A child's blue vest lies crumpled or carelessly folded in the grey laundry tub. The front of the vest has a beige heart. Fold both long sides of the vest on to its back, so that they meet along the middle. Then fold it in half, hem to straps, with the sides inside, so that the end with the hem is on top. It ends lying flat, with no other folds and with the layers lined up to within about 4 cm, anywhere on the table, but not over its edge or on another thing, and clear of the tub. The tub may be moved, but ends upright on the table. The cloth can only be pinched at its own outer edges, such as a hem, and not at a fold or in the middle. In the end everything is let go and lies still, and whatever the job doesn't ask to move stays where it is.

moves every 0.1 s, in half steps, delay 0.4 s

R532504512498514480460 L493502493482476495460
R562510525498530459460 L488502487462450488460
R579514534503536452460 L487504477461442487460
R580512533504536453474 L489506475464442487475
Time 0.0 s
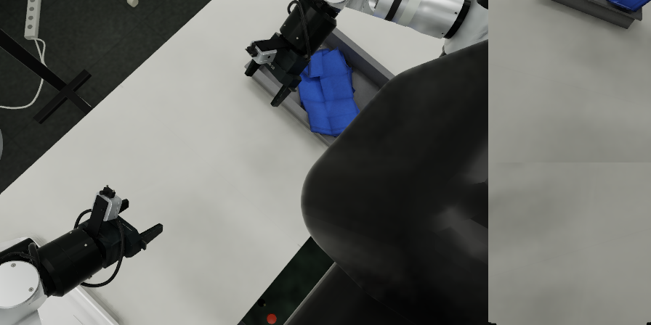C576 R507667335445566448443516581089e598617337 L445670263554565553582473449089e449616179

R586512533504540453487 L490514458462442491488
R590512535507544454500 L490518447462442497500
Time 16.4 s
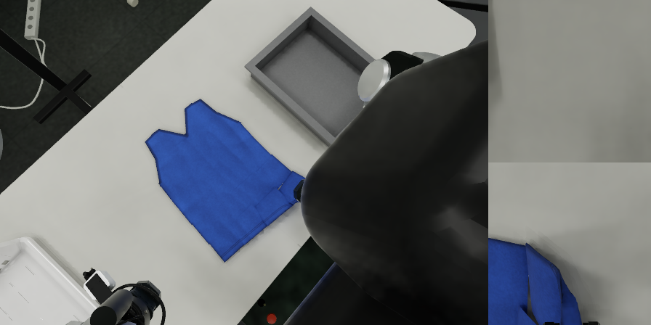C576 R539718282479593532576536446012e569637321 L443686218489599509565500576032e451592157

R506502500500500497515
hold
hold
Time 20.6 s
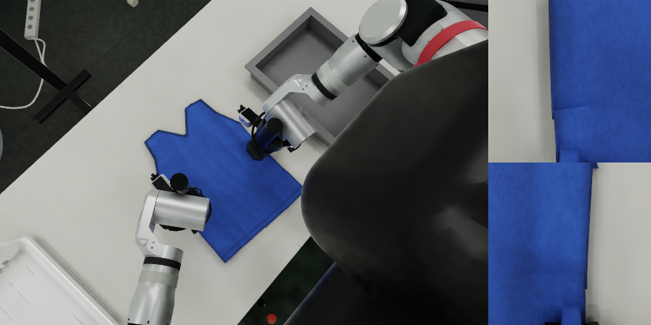C576 R510727317478597498573518566012e564618336 L459719271489599507574503567012e463636207

R507502505 L574510568480504523490
Re507504499 L550508544489504512525
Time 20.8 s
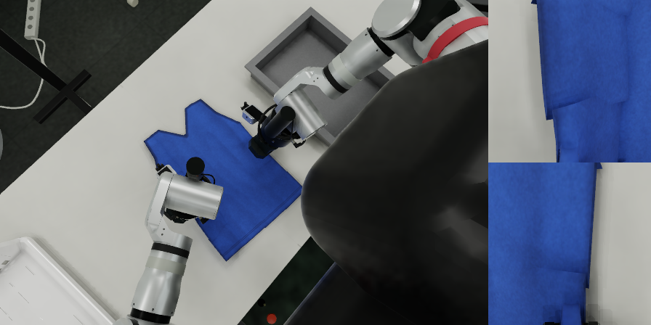C576 R509726317469595491571529564012e568617337 L464713275483599502573511567012e465635213

R493496495 L536504519499504499525
R493488493503500497490 L498476477511496485517e440494457
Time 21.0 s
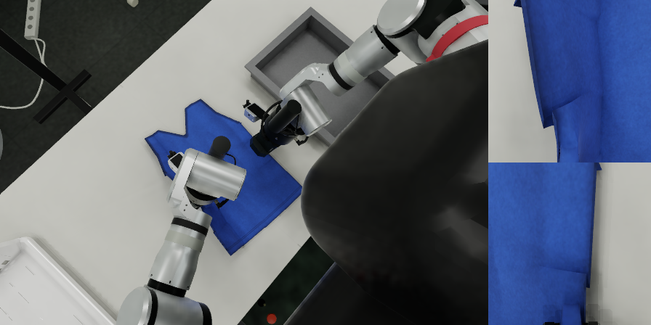C576 R510726317466593488570534563012e570617338 L470711281475597496572521566012e471635224

R499484496509500489490 L479442462523494474500e393490408
R485460489518498481490 L460448431528486472500
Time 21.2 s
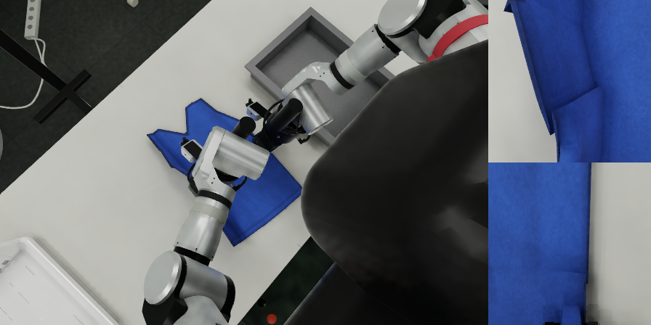C576 R511727319467594488570533563012e571617338 L475711287467594490570531564015e478634234

R475444485527498473490 L468466413530474468500
R455430468528496472490 L478488391524462467500
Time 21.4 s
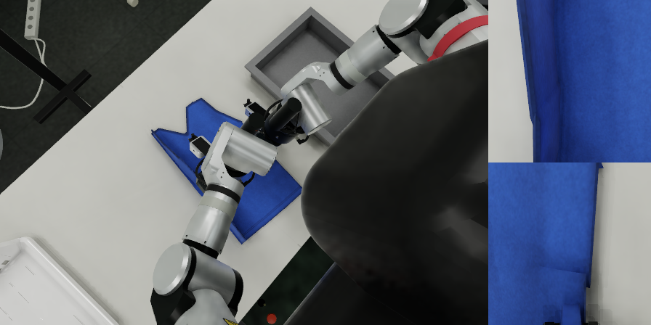C576 R510726318467594488570533563012e571617338 L478711288471595492571528565034e478633234

R448426460529496469490 L485500382520452469500
R436438447525496474490 L501510378513444470500
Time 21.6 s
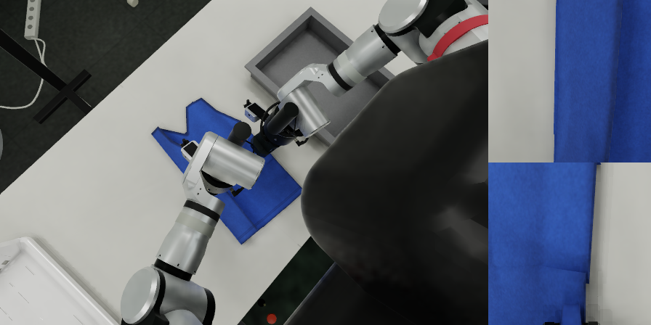C576 R511724317473596493573525564012e569616338 L476705284481598500571514569035e468633224

R428454441521496478490e396510426 L514514380507438472500
R430480437517496480490e406524407 L525516397503440476500
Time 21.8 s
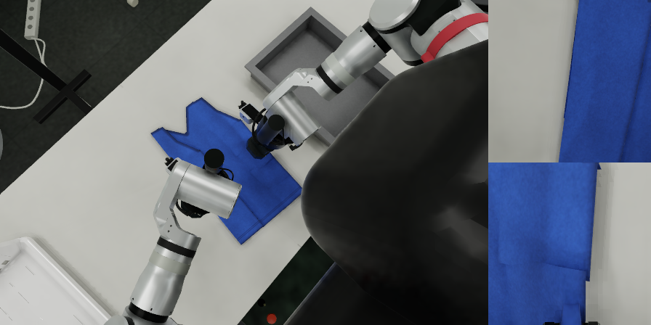C576 R509718316484599503575510566012e562614337 L473702275492599510564497577035e461633207

R431500435515498481490 L530516408498446480500
R436522434512498484490 L525512435497462484500
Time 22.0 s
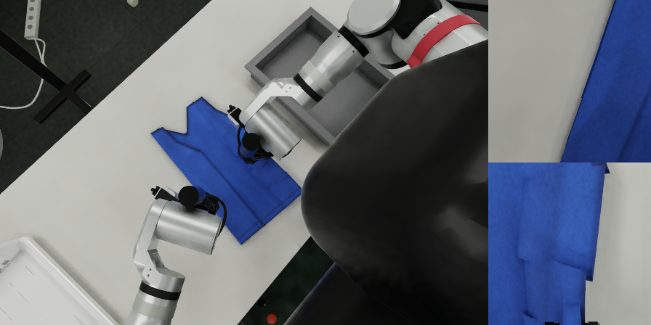C576 R505711312496599514575494566012e552613333 L472702263501599516547485587035e460633191

R437536433509498486490 L518510454498474489500
R467524454506498492525 L510504481500486494500
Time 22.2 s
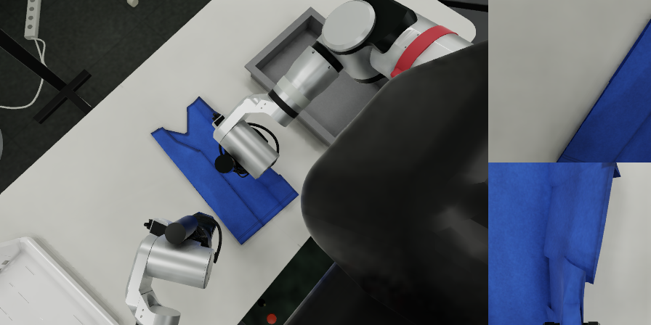C576 R498708307503598522574483565012e541614325 L474703252507598520524479595035e462632177

R490504471500500497525 L505502493
R514472498490506509519 L503500503500496500500
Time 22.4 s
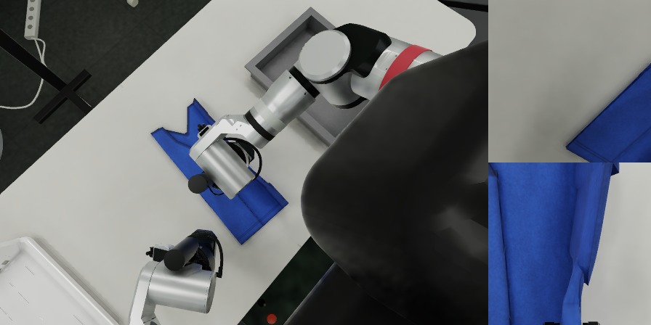C576 R491709302509596527572475564012e533617314 L477704244510597521505479598035e466631168

R529444506479514522500 L507502505499494499500
R543452509480528526496 L519506510497488494500
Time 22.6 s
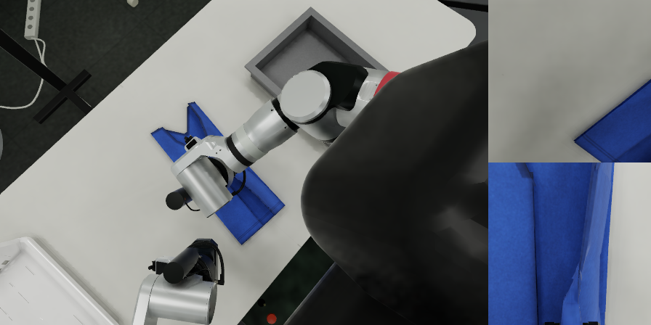C576 R485712296513594531571470564014e527619302 L479705240511597521497479598035e468630164

R547472501482542525500 L526510514496482493500
R555500475479554519500 L533514519496476493500
